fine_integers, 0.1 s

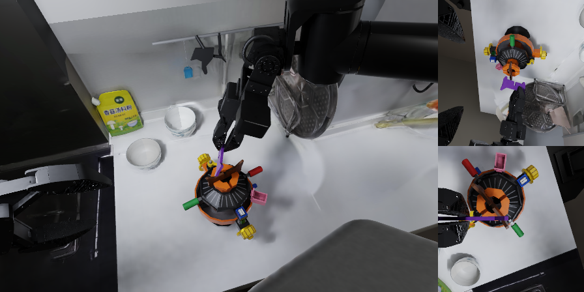R 452 -11 287, -3 29 -96, 38 89 26, 6. L 322 211 404, 18 -80 -58, 21 -55 81, 92. Camera 143 81 766, 54 -15 -83, -26 -97 0
45178,-1127,28707,-5798,-29718,-4395,585,32204,21056,40383,21655,3307,744,9240

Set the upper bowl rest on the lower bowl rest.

44668,-867,28932,-4370,-30365,-3679,0,32204,21053,40377,21651,3299,758,9240
